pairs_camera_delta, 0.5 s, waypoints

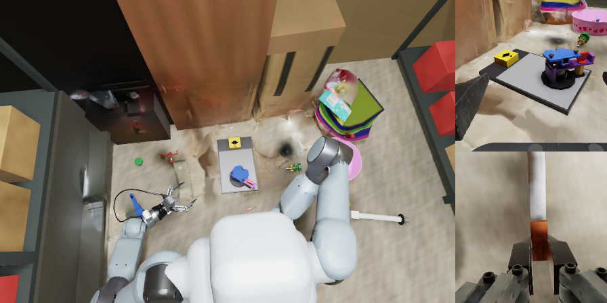R 199 375 1371, 1 34 94, 1 -94 34, 13. L -174 183 1294, 76 -52 39, 63 73 -27, 99. Camera 1493, -1 -34 -94

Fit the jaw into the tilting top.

R: position x=+16 y=-75 z=+4 rotation rx=-0.6 ry=-3.1 rz=-5.0 grip=-13 | L: position x=+34 y=-11 z=+15 rotation rx=+1.9 ry=+3.1 rz=+2.1 grip=+3
